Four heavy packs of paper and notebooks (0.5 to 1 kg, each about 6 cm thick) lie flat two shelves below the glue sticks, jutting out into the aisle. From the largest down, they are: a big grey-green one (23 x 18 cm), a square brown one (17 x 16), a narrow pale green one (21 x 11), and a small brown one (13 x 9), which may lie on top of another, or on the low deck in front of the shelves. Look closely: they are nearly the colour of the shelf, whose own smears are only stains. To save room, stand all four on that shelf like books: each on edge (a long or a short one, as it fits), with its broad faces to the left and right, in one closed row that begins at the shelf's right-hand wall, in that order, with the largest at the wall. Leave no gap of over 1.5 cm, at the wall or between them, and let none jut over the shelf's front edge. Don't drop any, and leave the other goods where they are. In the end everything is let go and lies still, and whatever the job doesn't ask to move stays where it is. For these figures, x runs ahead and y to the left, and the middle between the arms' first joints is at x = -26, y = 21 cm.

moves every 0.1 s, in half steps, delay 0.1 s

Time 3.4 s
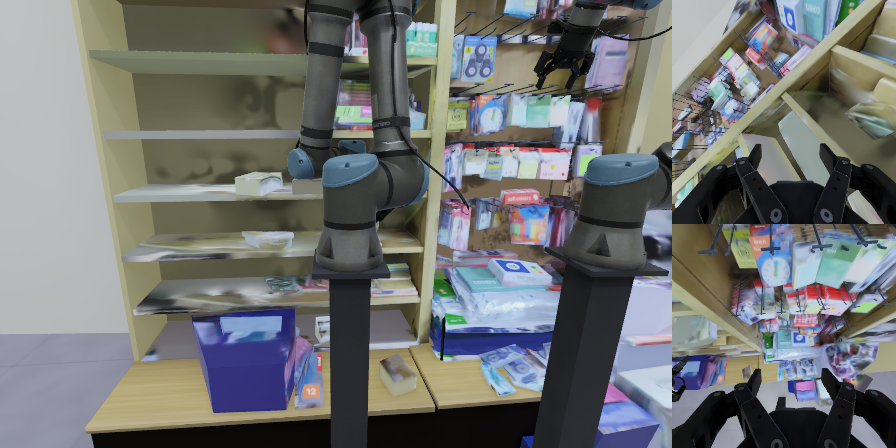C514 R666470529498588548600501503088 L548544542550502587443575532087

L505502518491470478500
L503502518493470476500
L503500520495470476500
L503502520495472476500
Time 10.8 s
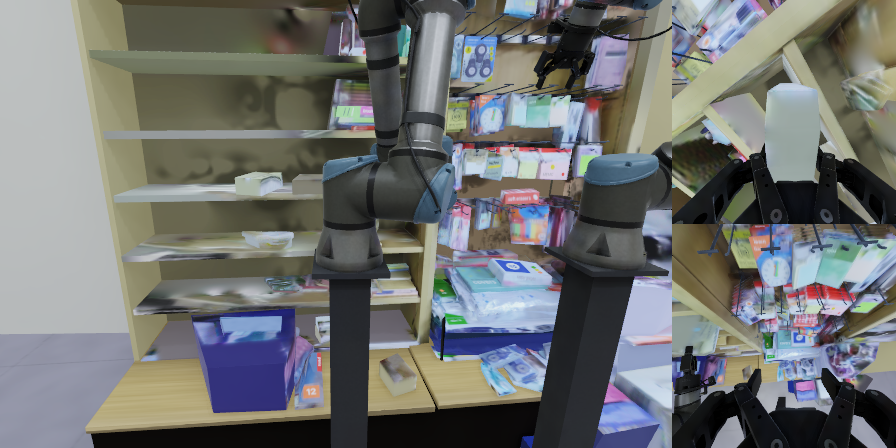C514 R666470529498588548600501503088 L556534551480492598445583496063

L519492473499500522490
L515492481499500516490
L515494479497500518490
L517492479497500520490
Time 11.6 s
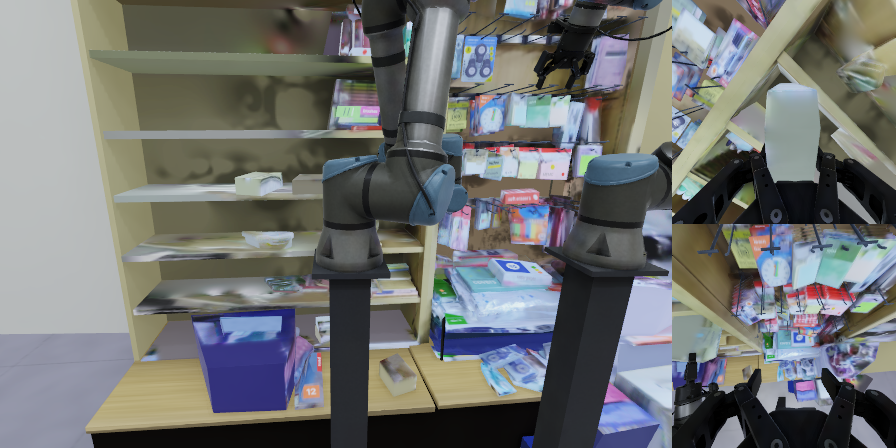C514 R666470529498588548600501503088 L563531543483489598425566494063

L523496487499500528490
L526494491498500530490
L532496496496500536490
L532498500496500536490
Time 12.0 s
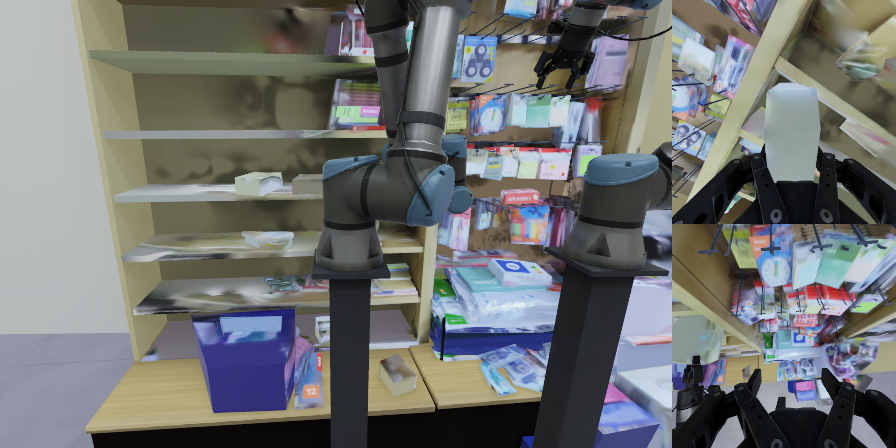C514 R666470529498588548600501503088 L567529541485487598414551494063

L530500504496500534490
L524502503498500530490
L517502513499500524490
L515504521499500522490
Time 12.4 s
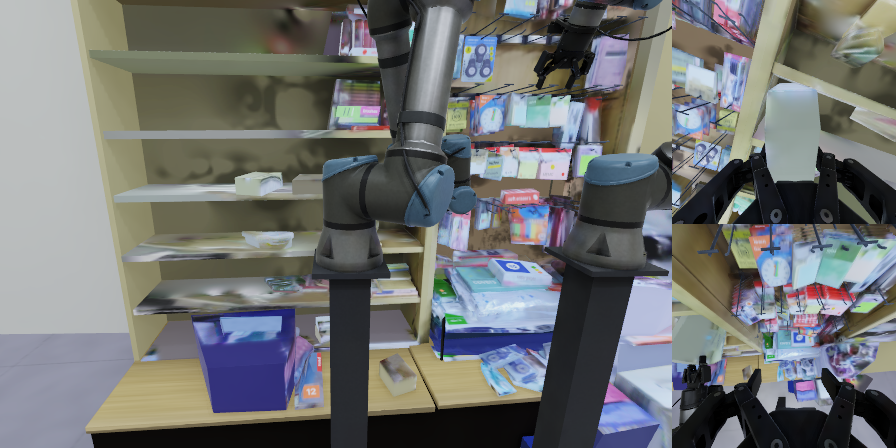C514 R666470529498588548600501503088 L572529542488486598406533493063

L512502531497500518490
L508504530497500516490
L506504532497500512490
L506506532499500512490
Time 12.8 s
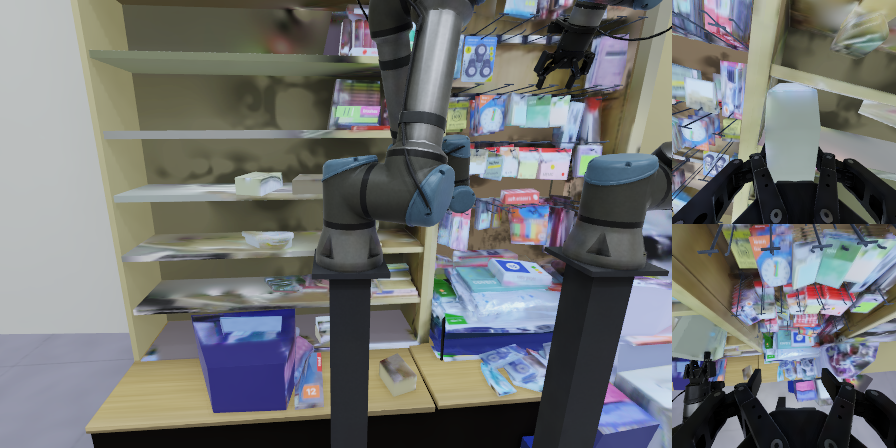C514 R666470529498588548600501503088 L574529546490485598403522493063

L505504528499500510490
L505504528499500510490
L504502530499500510490
L506504534497500510490
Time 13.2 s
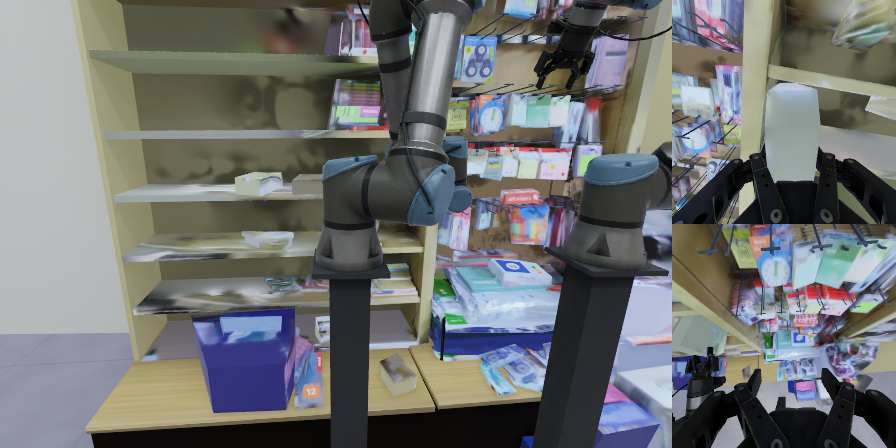C514 R666470529498588548600501503088 L575529552491485598402516493063

L504506532497500510490
L504506532497500510490
L504506532499500510490
L506504532499500510490
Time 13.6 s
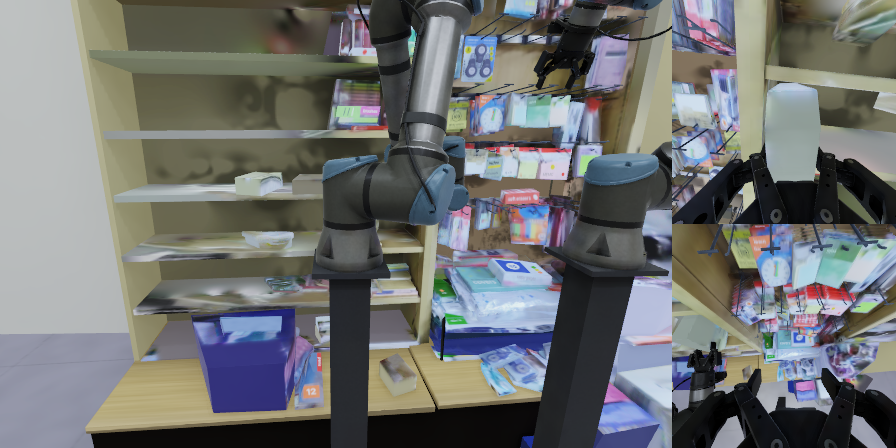C514 R666470529498588548600501503088 L576529557492485599401510493063

L505504528500500508490
L505504524500500508490
L505506522500500508490
L505506520500500508490
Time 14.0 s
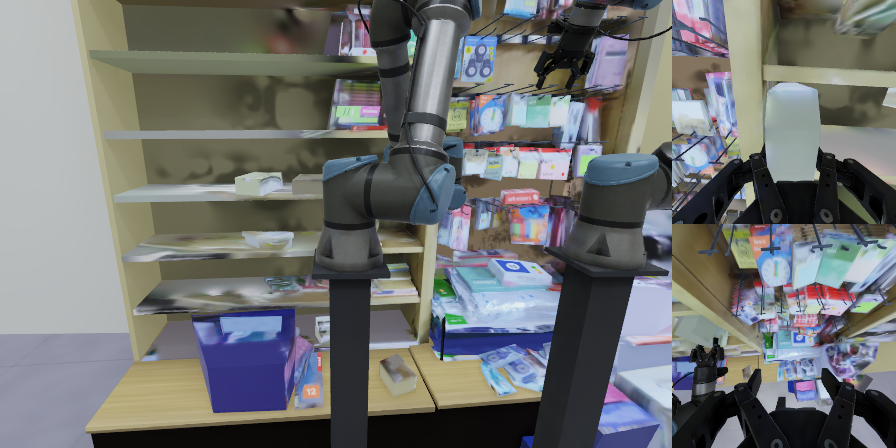C514 R666470529498588548600501503088 L577530562493484598400505493063

L505506518500500506490
L503506516498498506490
L505506516498498506490
L501504512
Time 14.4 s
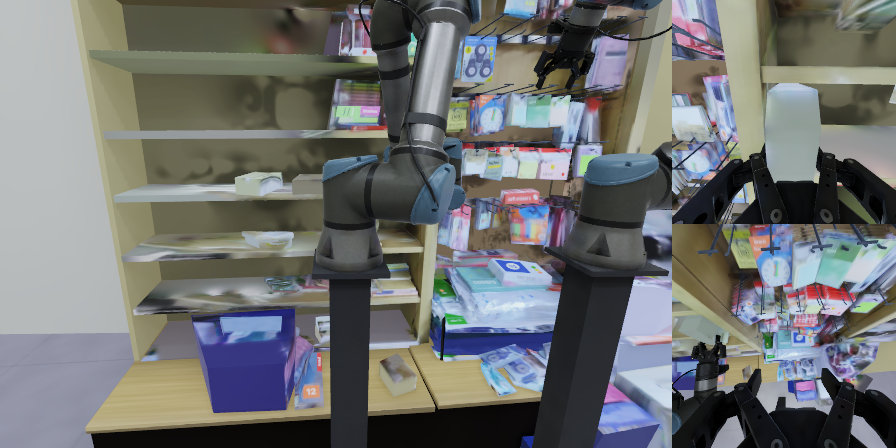C514 R666470529498588548600501503088 L578530565493484598400501493063

L501504510
L501504510
L501504510
L501506510
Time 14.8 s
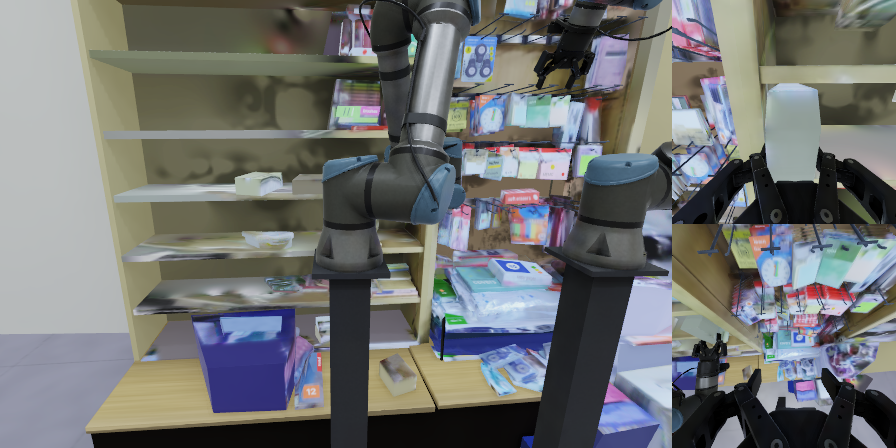C514 R666470529498588548600501503088 L579530567493484598400500493063

L502506508
L501506510
L500504508
L500504508500500500490
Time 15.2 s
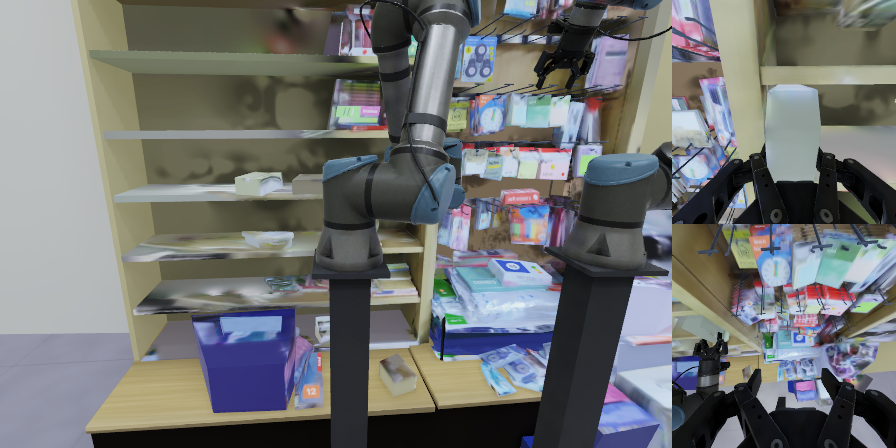C514 R666470529498588548600501503088 L579530569493484599400500493063

L500504506
L502504506
L502502506
L502504506
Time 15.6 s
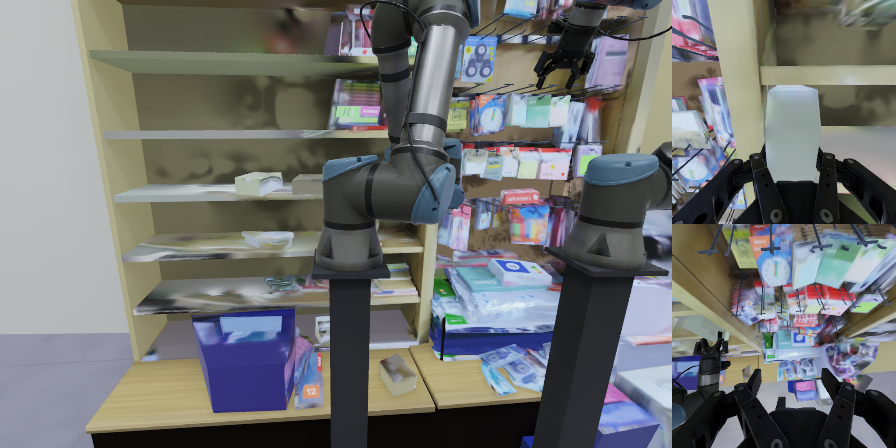C514 R666470529498588548600501503088 L579530570493484598400500493063

L500504506
L500504506
L500504508
L500504508500500500490
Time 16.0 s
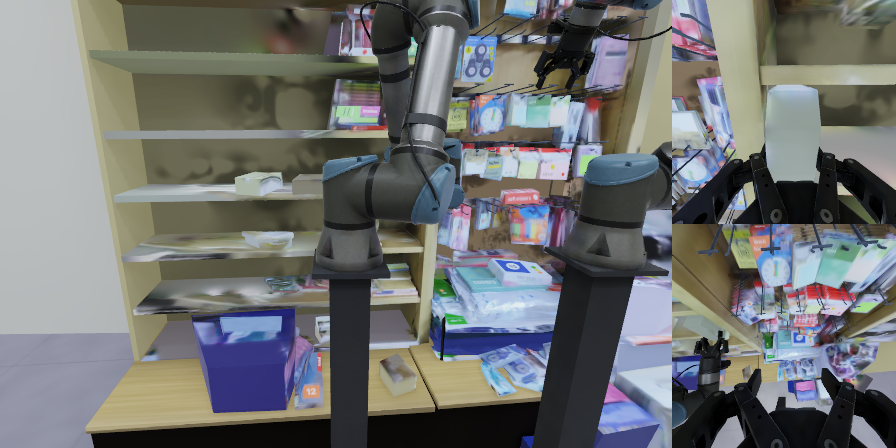C514 R666470529498588548600501503088 L579530571493484598400500493063

L502506504
L502504502
L502504500
hold
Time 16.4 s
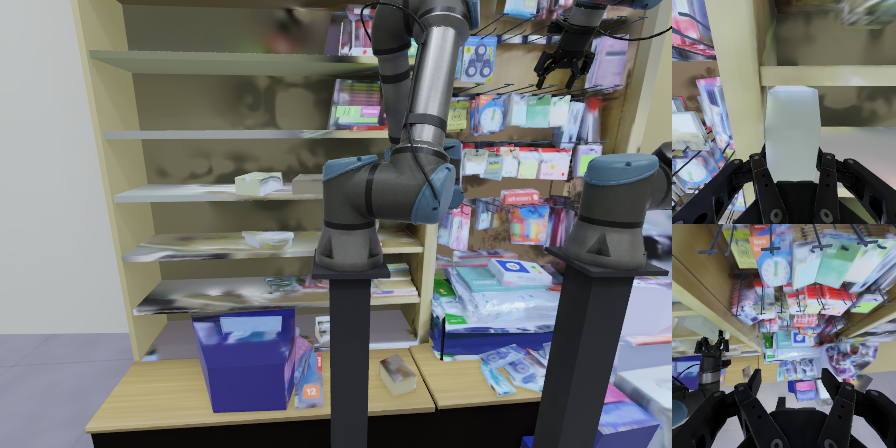C514 R666470529498588548600501503088 L579531571493484598400500492063

L502504500
L502504500
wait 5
L500500500502500502524
L500500500502500502524
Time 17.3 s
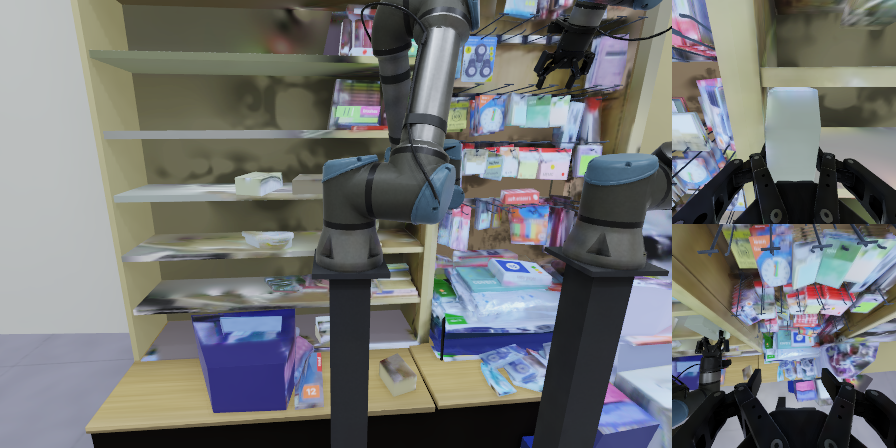C514 R666470529498588548600501503088 L580531571493484598400500493063

L500500500502500500524
L498502500498500500517
hold
hold
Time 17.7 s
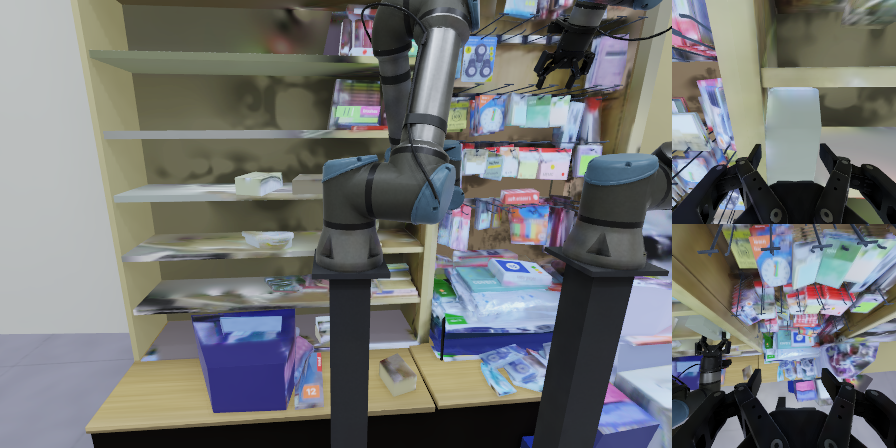C514 R666470529498588548600501503088 L580531571493484598400500493087

hold
hold
hold
hold
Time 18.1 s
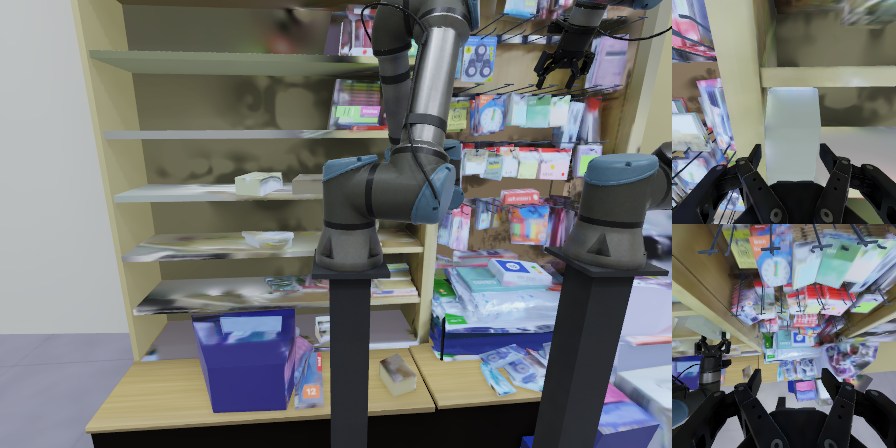C514 R666470529498588548600501503088 L580531571493484598400499493087

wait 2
L501500488
L501500476
L504500466
L504500466
L504500466
L504500464
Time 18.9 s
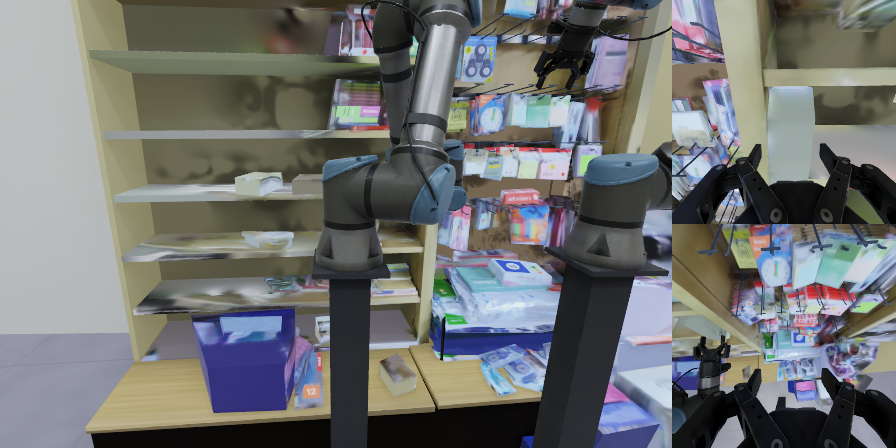C514 R666470529498588548600501503088 L580531566493484598400499493087

L506500464
L503500472
L503500482
L501500490
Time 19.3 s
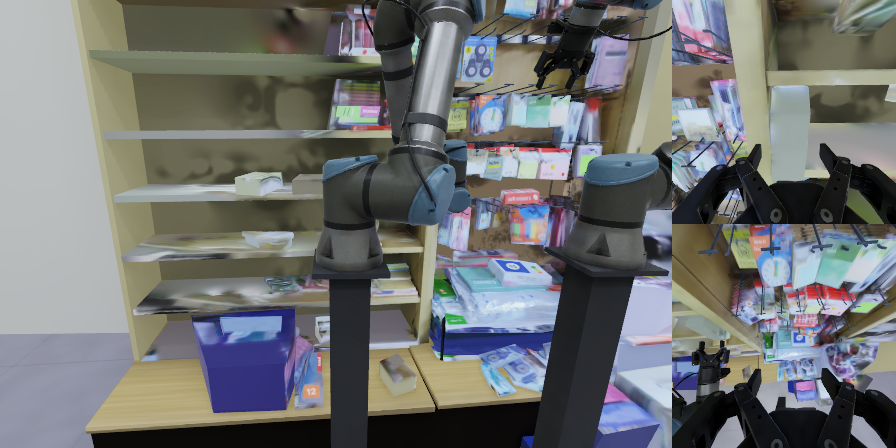C514 R666470529498588548600501503088 L580531561493484598400499493087

L503512488500500500460
L501522484500500500460
L503520488500500500460
L500520494500500500460
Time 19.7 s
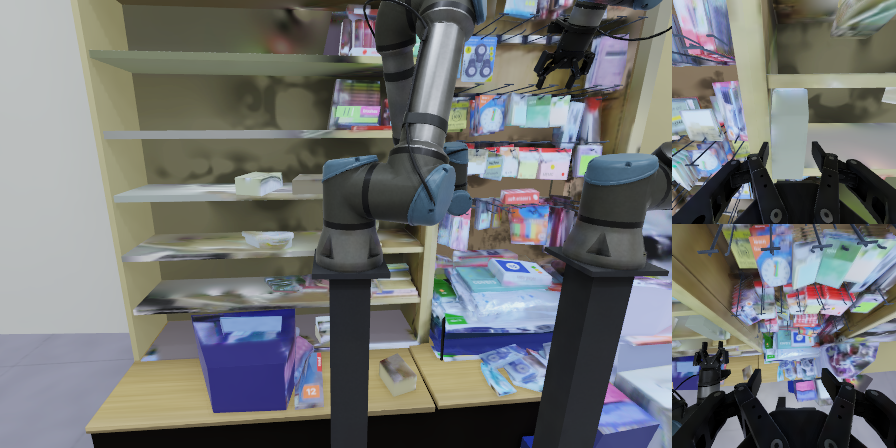C514 R666470529498588548600501503088 L580533559493484598400499493059

L500524498500500500472
L500522502500500500479
L500512504500500500495
L499502516
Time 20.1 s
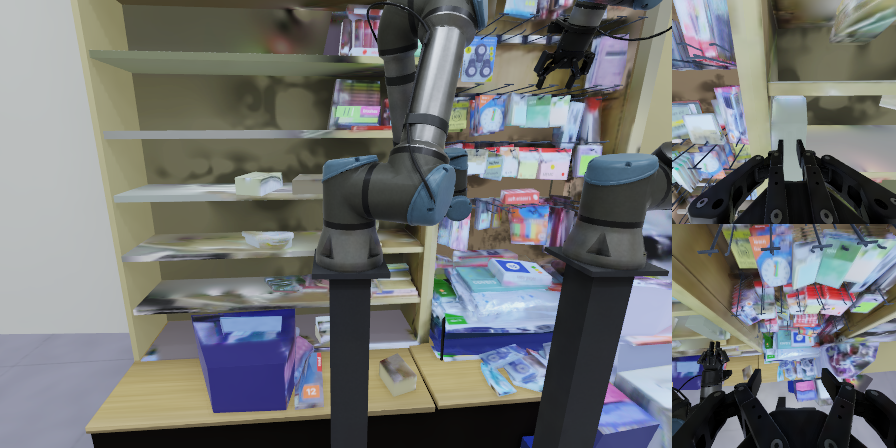C514 R666470529498588548600501503088 L580536558493483598400499492023

L499502526
L498502534
L498504534
L496504534
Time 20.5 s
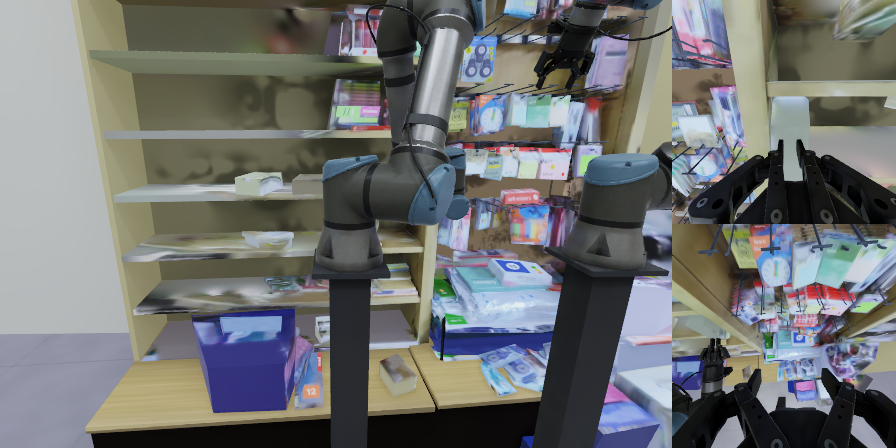C514 R666470529498588548600501503088 L580536563493483598400499492023

L496502534
L496502532
L497502524
L497504524
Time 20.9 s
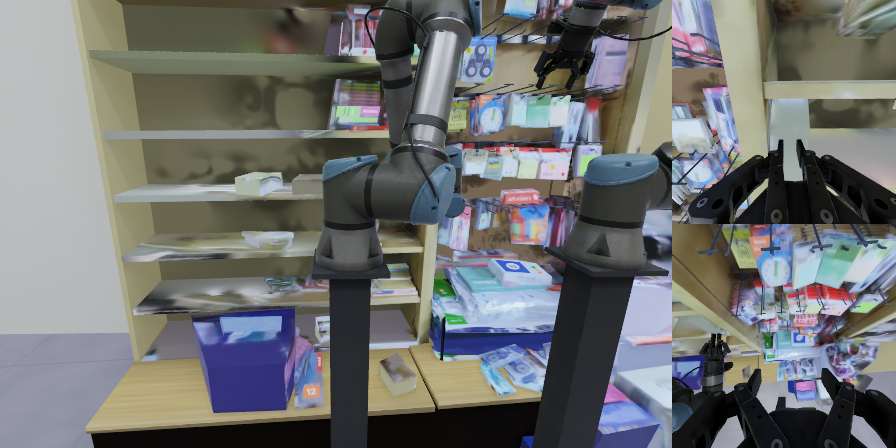C514 R666470529498588548600501503088 L580536569493483598400500492023

L497504528
L498504534
L498504534
L498502532
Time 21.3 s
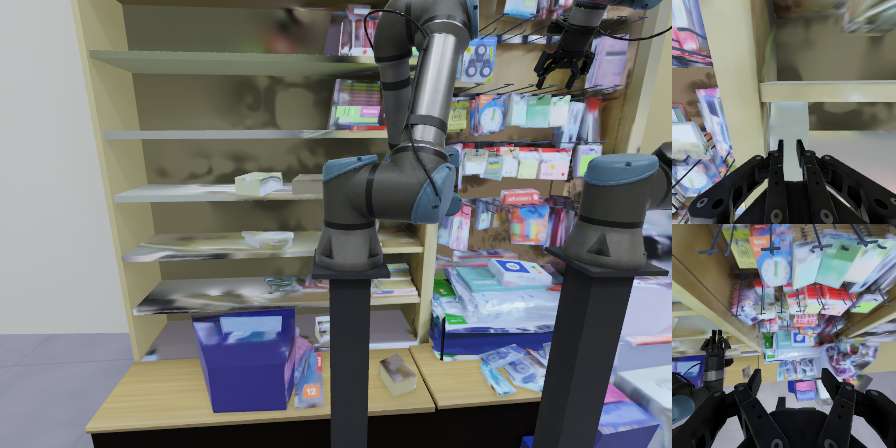C514 R666470529498588548600501503088 L579536574493483598400499492023

L497504520
L498504508
L501504488
L501502476
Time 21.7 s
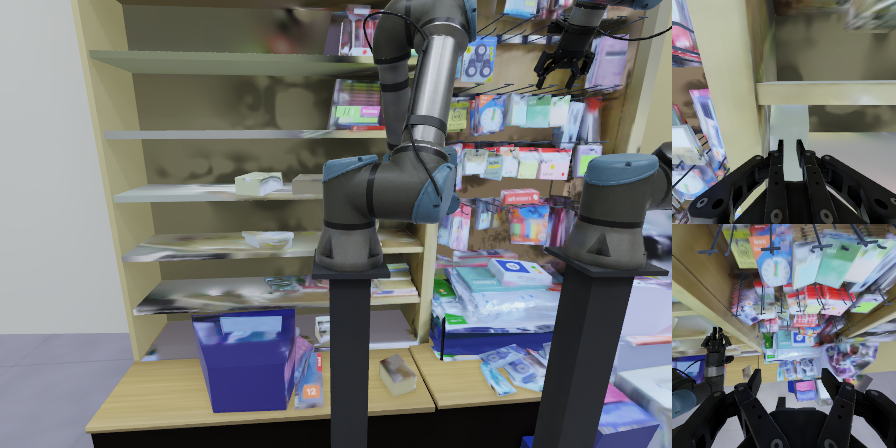C514 R666470529498588548600501503088 L579536577493483598400499492023

L502500470
L503498472
L501496476500502500540
L499494478500502500540
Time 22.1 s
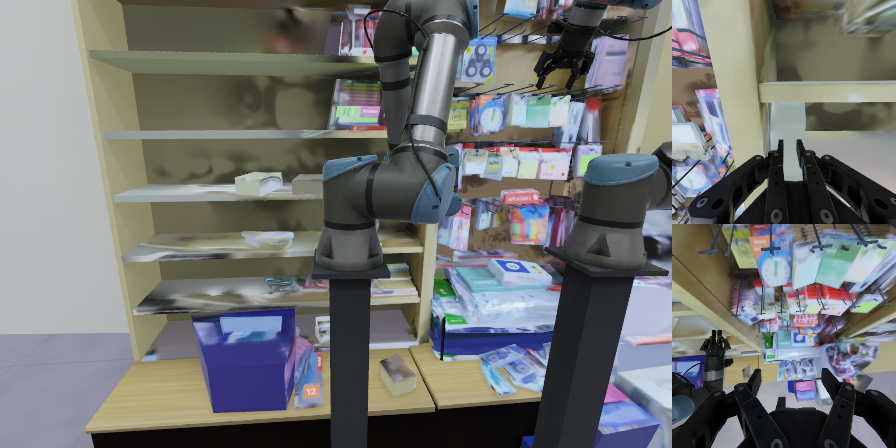C514 R666470529498588548600501503088 L579536572493484598400499492024

L497494482500500500540
L497494484500500500540
L499496484500500500536
L499496484500500500522
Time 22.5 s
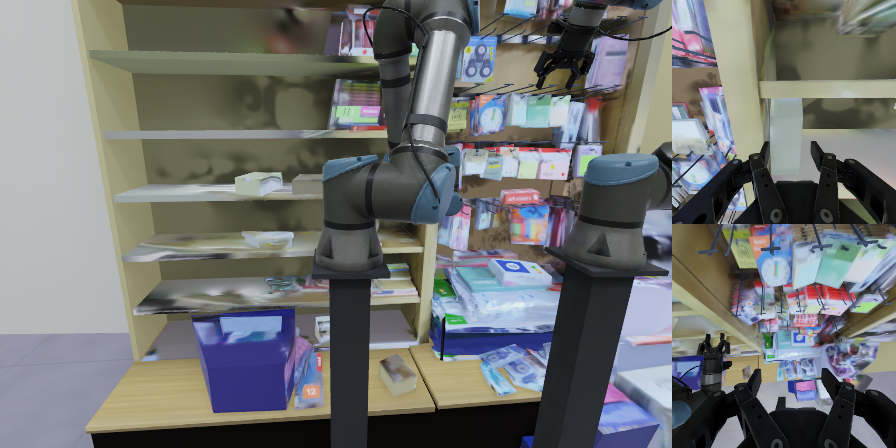C514 R666470529498588548600501503088 L578535569493484598400499493072

L501496486500500498508
L501496490
L497490490
L491484486
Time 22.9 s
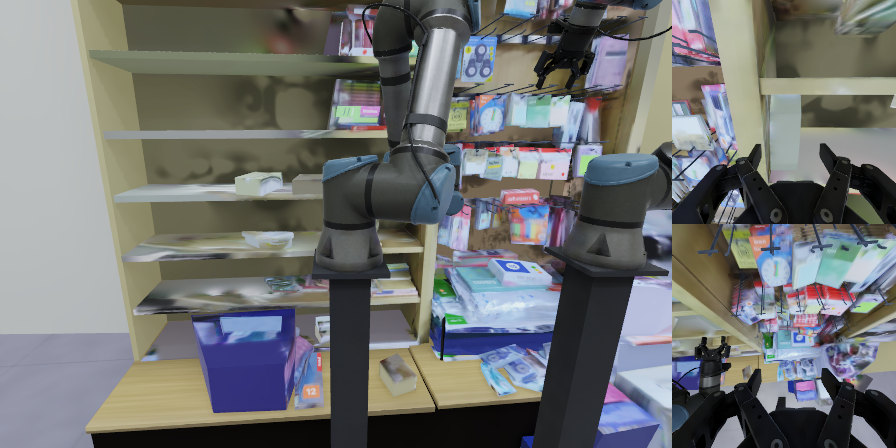C514 R666470529498588548600501503088 L578534567493484598400500493087

L487476481
L491482488
L496492496
hold
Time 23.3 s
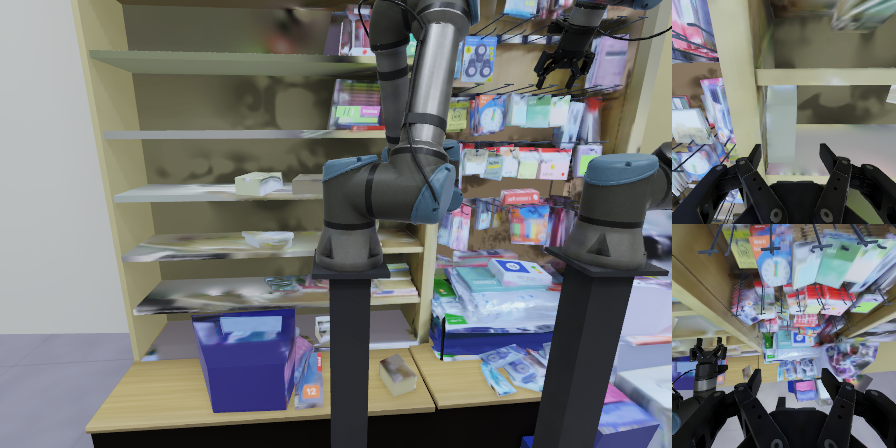C514 R666470529498588548600501503088 L576531565493484598400500493087

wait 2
L496502500
L488502501500500496500
L474504505501500490500
L462504508499500482500
L447506509499500476500
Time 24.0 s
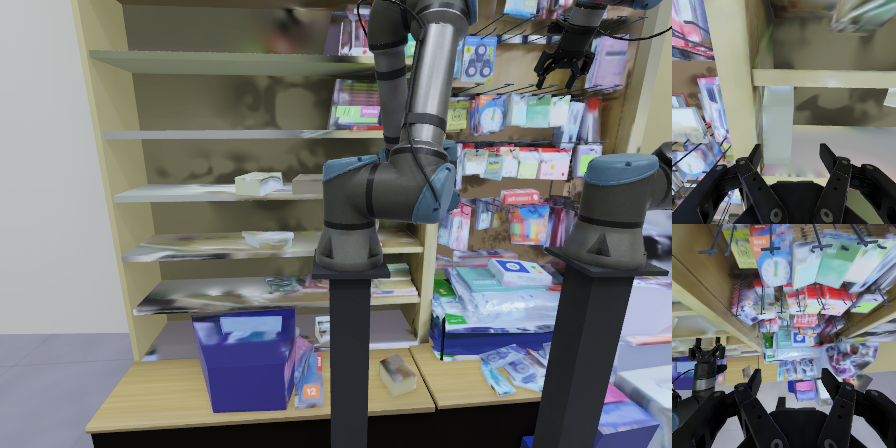C514 R666470529498588548600501503088 L574531565492484598400504493087

L437506509498502470500
L425508508500502466500
L420510506498502460500
L412514504498500456500
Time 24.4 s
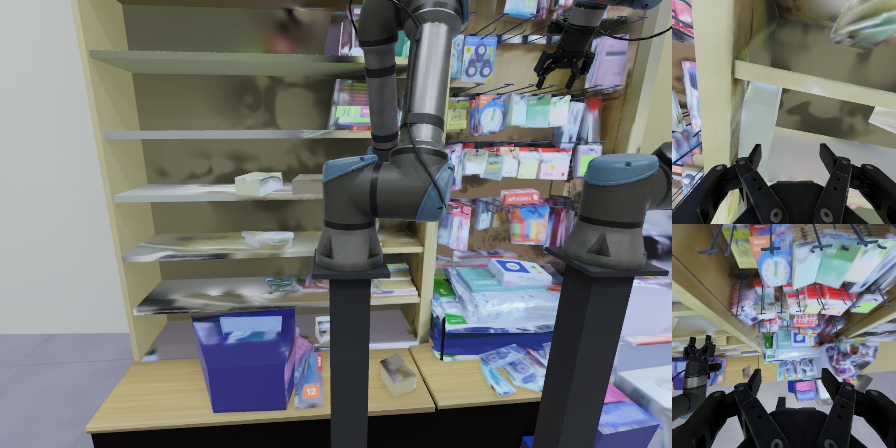C514 R666470529498588548600501503088 L562533567491487599403523494087

L408514499498500452500
L404516495499498450500
L402516489501498448500
L403518485501498446500
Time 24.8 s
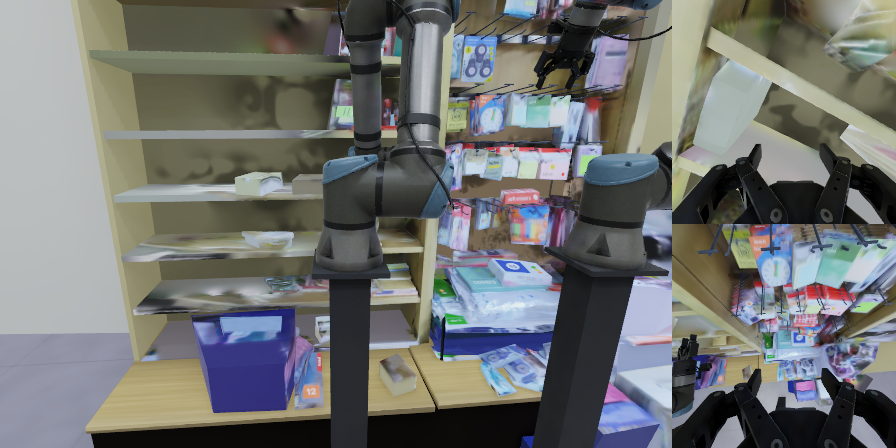C514 R666470529498588548600501503088 L545535567487491599414551493087

L405520479501498444500
L409520477501496442500
L413520472501496442500
L420520468503494442500
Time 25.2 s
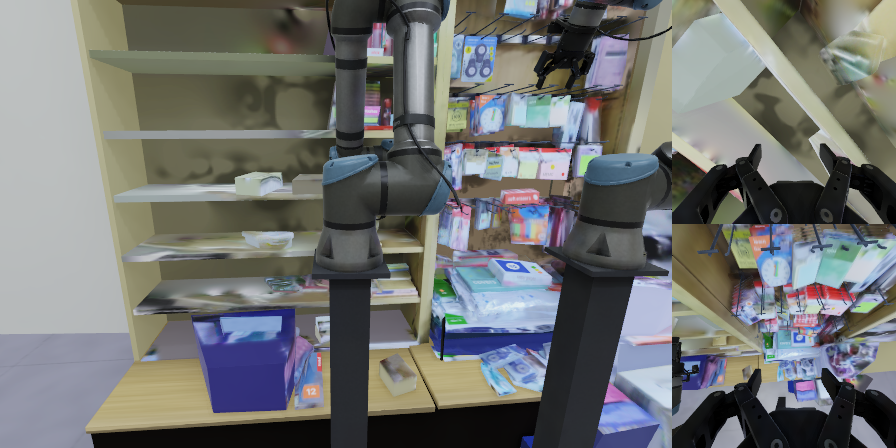C514 R666470529498588548600501503088 L528539563482496598437578492087

L426520464503494444500
L434520465505494446500
L440518465505494448500
L448516465505494450500
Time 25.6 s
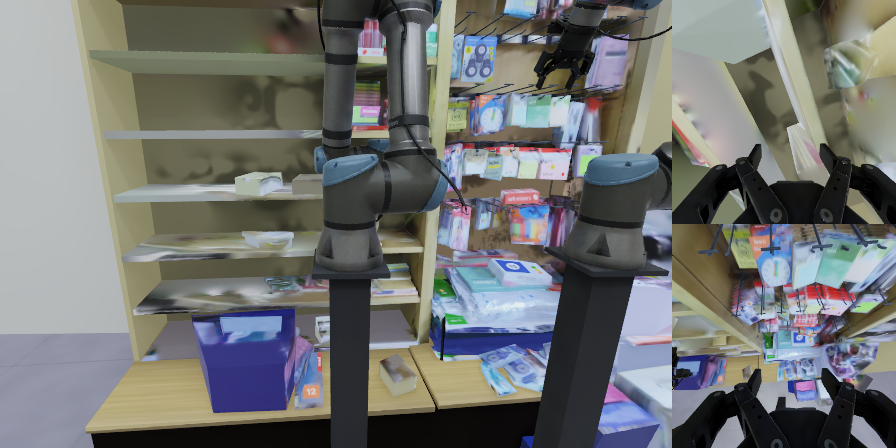C514 R666470529498588548600501503088 L515543557478501598468595492087

L454514468504494454500
L461514470504494460500
L469512474504494466500
L477510479503494474500
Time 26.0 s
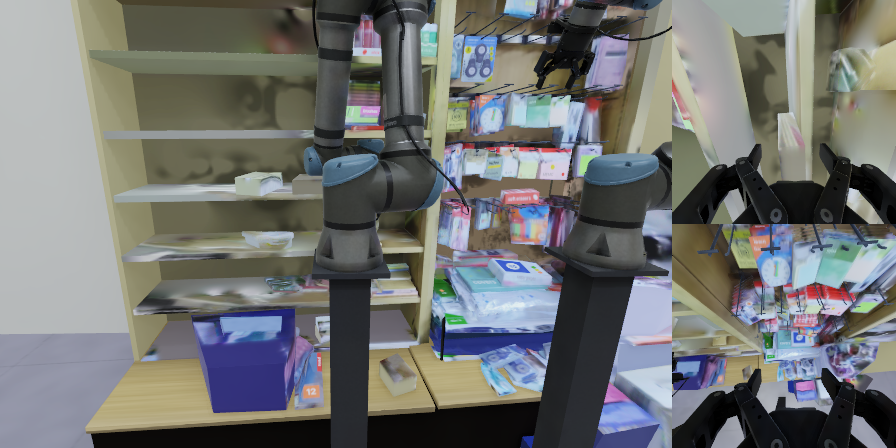C514 R666470529498588548600501503088 L507545552475505597496600494087

L483508485503496480500
L491504490503498488500
L496502496
hold
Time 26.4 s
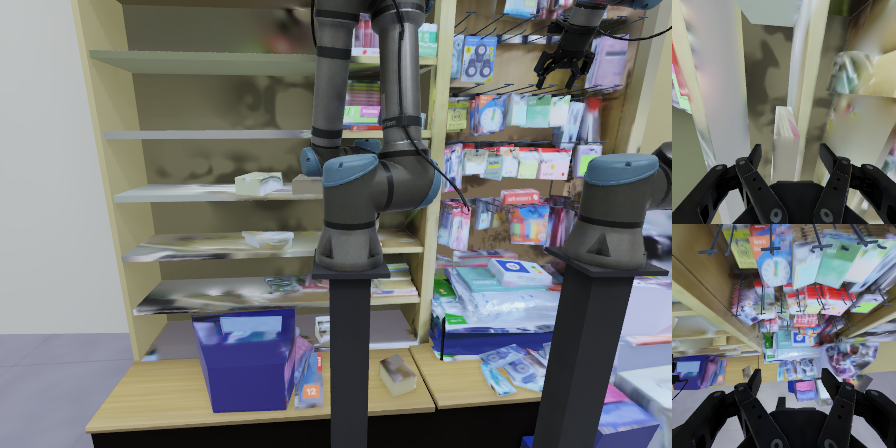C514 R666470529498588548600501503088 L504547549474506596508600496087

hold
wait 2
L488500503500502502500
L478500507502504502500
L468500508502506504500
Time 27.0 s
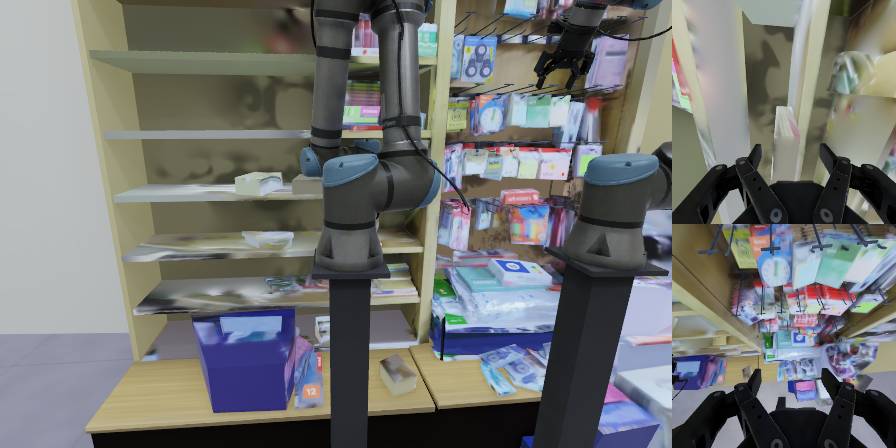C514 R666470529498588548600501503088 L503546549474506597508600496087

L470500508502506504500
L468500508502506504500
L470500508
L468500506502504502500
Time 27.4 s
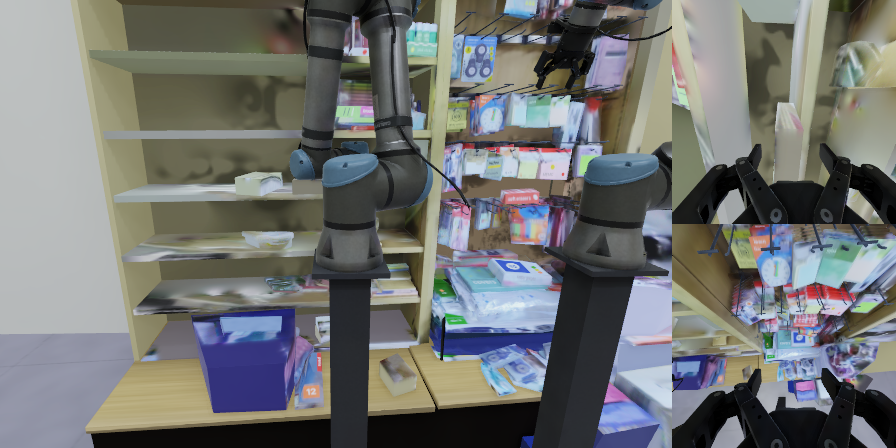C514 R666470529498588548600501503088 L497546551478504597505600497087

L478500505
L476500507502506504500
L476502509502508504500
L467500510502508504500
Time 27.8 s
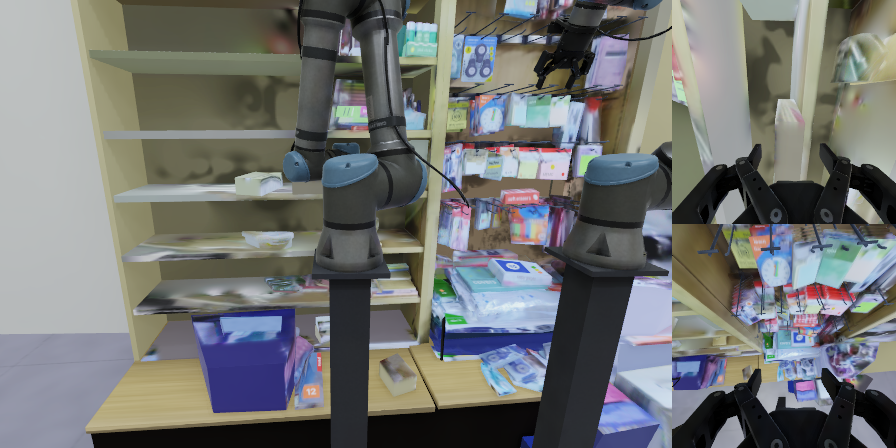C514 R666470529498588548600501503088 L492546552481502598504600498087

L469500510502508504500
L469498510502506504500
L470500508502506504500
L474500509502506504500
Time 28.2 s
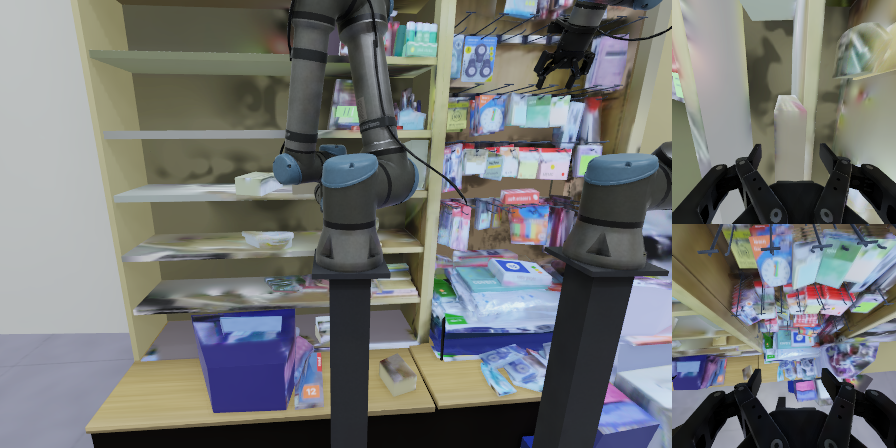C514 R666470529498588548600501503088 L487546554485501599501600500087

L482500507502506502500
L488500507
L493500512
L495500516
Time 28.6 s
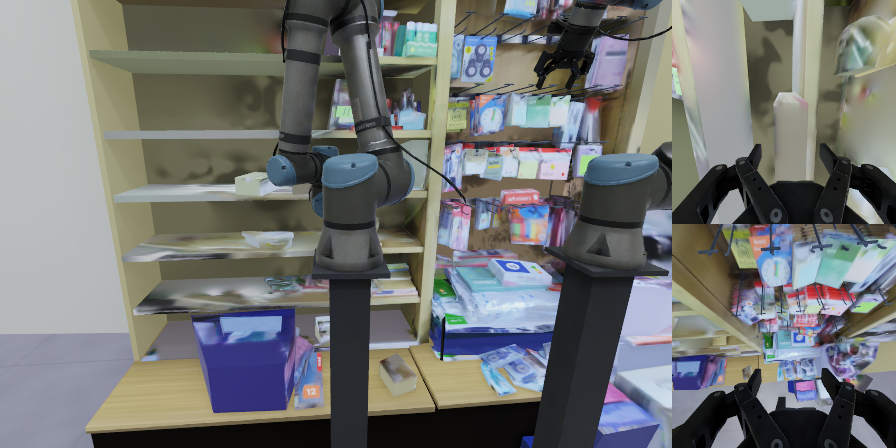C514 R666470529498588548600501503088 L484546556488499599500600501087

L499500518
L499502516
L499502516
L499502514
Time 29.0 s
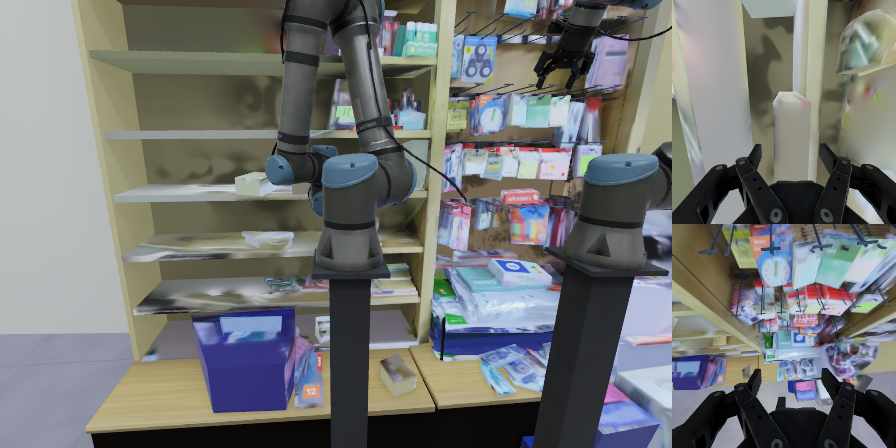C514 R666470529498588548600501503088 L483546559488499599500600501087

L499500512
L499500512
L499500510
L499502510
